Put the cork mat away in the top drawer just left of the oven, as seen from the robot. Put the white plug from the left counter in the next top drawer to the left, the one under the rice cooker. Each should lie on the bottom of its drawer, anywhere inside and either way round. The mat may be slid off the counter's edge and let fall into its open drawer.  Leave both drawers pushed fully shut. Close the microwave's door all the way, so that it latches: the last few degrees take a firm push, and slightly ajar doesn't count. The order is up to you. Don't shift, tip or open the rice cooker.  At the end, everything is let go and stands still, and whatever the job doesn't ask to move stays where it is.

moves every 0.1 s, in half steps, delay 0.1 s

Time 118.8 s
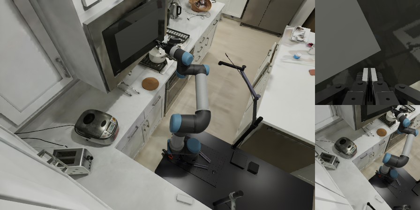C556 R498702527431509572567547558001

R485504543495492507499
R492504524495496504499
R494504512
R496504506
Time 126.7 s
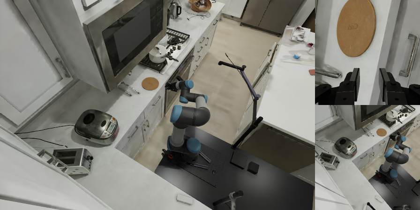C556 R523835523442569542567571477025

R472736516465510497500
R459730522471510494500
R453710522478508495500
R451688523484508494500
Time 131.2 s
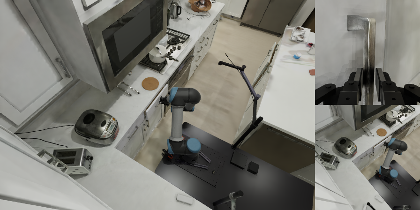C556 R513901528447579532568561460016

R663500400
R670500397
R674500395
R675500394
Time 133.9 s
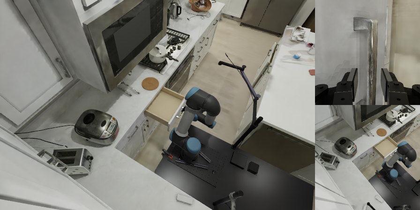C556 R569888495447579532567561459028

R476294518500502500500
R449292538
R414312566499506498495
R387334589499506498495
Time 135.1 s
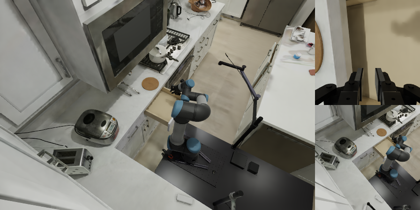C556 R530844528454582535565558451013

R319450646496512497491
R320450644496512495492
R337456631496510497492
R350460618496508497494
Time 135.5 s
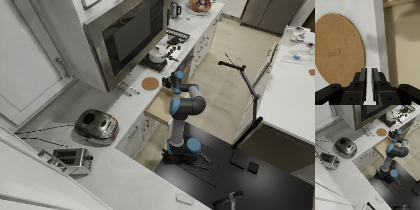C556 R510837545457583536563556447005

R378470594498506496495
R403478575499506498500
R433486550
R457494530
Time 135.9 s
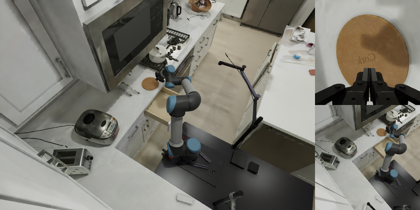C556 R496833556459583537562555445002

R475498517
R484502508
R490502503
R492504502
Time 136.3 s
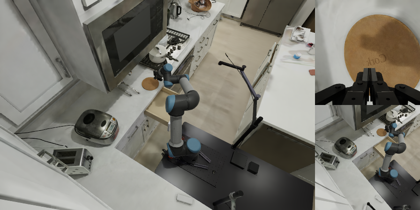C556 R494833558460583537562555444002

R494504501
R496504500
hold
hold
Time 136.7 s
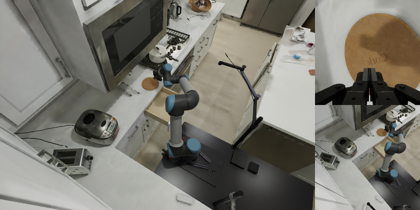C556 R493833558459584537562555444002

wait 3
R485506514
R468512526
R433528554500500500514
R404540577500500500508
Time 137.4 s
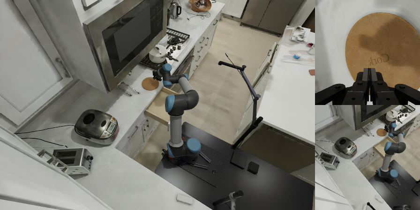C556 R491834560459584537562555444002

R375554600500500500515
R356562616499500498515
R354568616499500498512
R357570613499500498510
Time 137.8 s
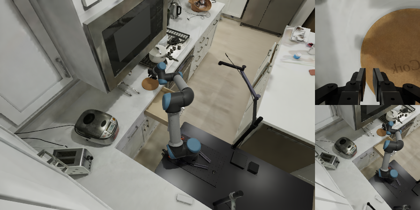C556 R476841572459584537562555444014

R384572591500500500509
R407574571500502500506
R437570548
R460566532
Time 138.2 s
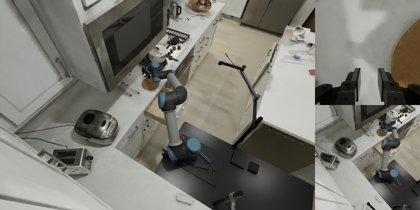C556 R461850583460584537562555444023

R475558521
R483552515
R489538510
R493526508
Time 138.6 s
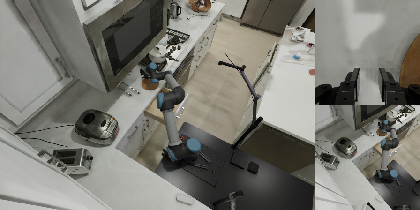C556 R459856585460584537562554443023

R495514504
R499508503
hold
hold
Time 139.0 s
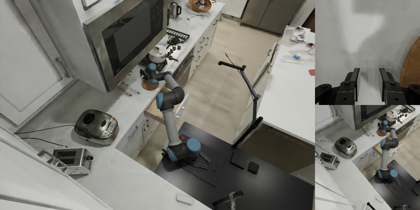C556 R459858586460584537562555443023

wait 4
R511500490
R522500481
R536498465
R553496453
R572496437
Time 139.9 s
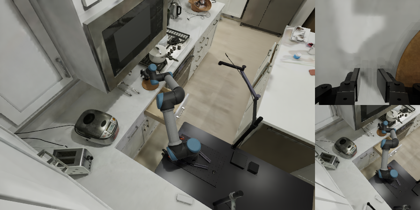C556 R462858582460584537562555444023

R589496422
R603496409
R612496400
R618496395
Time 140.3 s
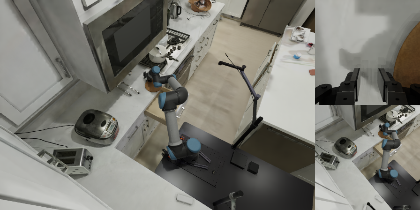C556 R473858572460584537562555444023

R621498391
R623496390
R622498389
R500500500
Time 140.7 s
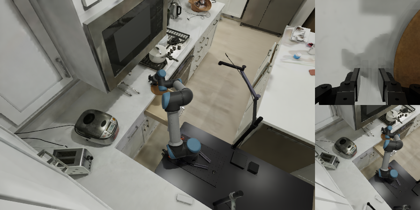C556 R482858565460584537562554444023

R500500500
R481500516
R481500516
R493494503
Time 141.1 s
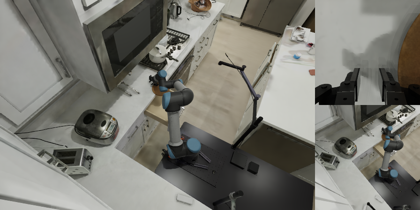C556 R483858564460584537562555444023

R488494508
R488494508
R490494507
R494496505
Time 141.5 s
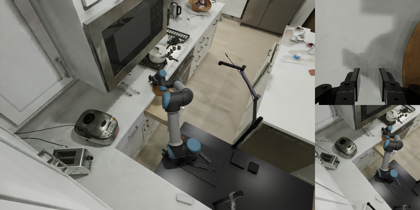C556 R482857565460584537562555443023

R496498502
R506498495
R515498486
R526498476
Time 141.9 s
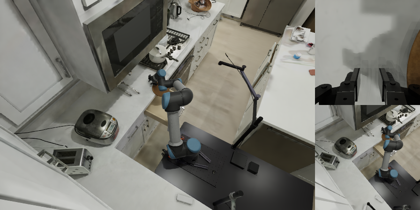C556 R481857565460584537562554443023

R535496468
R552494455
R565492445
R578492432
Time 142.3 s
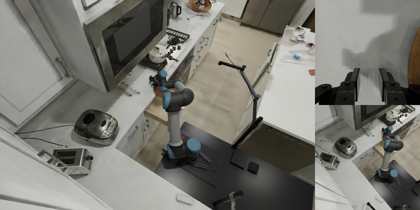C556 R486857561460584536562554443023

R589492422
R595492415
R599494411
R602494407
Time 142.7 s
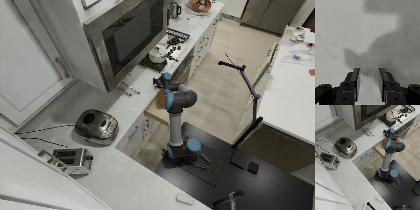C556 R496857552460584536562554443023

R602494407
R603494404
R603494404
R600494408
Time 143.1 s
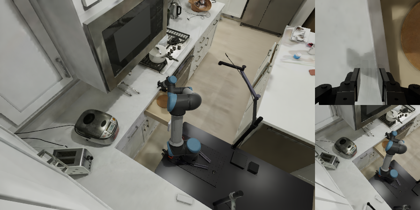C556 R508857541460584536562554443023

R596494410
R583494423
R570496433
R549496454
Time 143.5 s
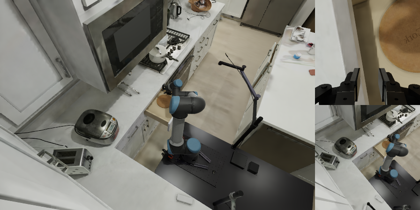C556 R518856531460584537562554443023

R532498469
R520498482
R510498489
R507498492
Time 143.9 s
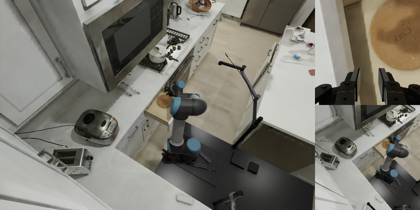C556 R522856528460584537562554443023

R504498494
R502498495
R503498496
hold
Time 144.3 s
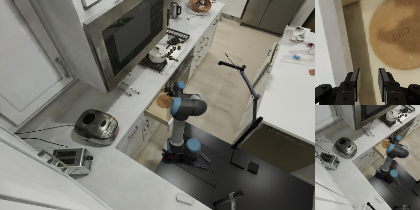C556 R522856527460584537562554443023

hold
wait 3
R520502495500498500500
R543504488501496502500
R591510477502490504493
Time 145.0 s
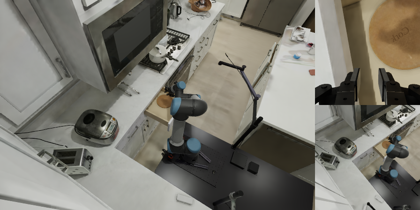C556 R524856527460584537562555444023

R631514464504486505493
R670518452505484506488
R695520444505482506488
R707530441505480506487
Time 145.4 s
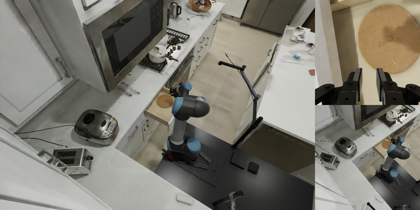C556 R540858523456582536564557448016

R715538439506480508490
R703570447504480509489
R692598457504482509491
R653640476503486507493
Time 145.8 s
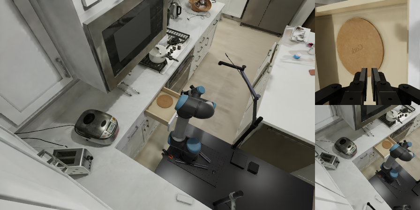C556 R568865516450580533567560456004

R618676492503490505495
R579698507502494504500
R551712518
R525696524
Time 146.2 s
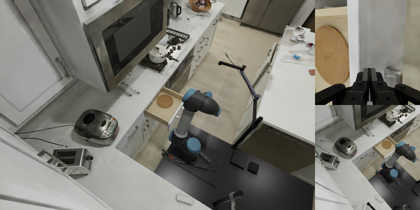C556 R580887516448579533567561459002

R508676527
R489626528
R475584527
R470548525
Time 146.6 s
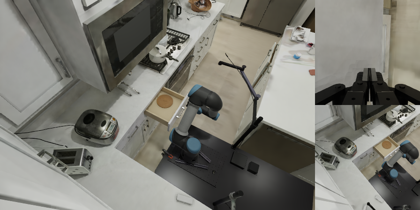C556 R580903519448579533567562459002

R468526522
R471514518
R473508517
R469504519
